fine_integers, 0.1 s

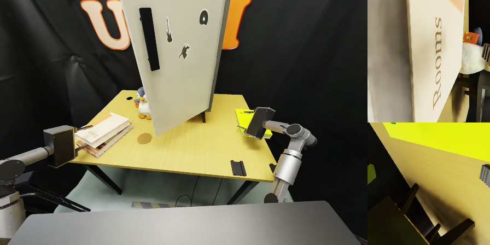R 697 -389 79, 83 14 -53, -54 42 -73, 92. L 585 486 103, 86 -21 -47, 42 -23 88, 92. Base. Head -2 42. Camera 142 -3 578, 74 -2 -67, -4 -100 -1
69727,-38865,7875,-12427,17876,-5064,9150,58494,48587,10332,17988,12352,8767,9170,0,0,0,-332,7310

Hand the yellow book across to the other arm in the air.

69251,-39703,7876,-12724,17536,-4754,9172,57418,49193,10331,17991,12358,8773,9196,0,0,0,-338,7312
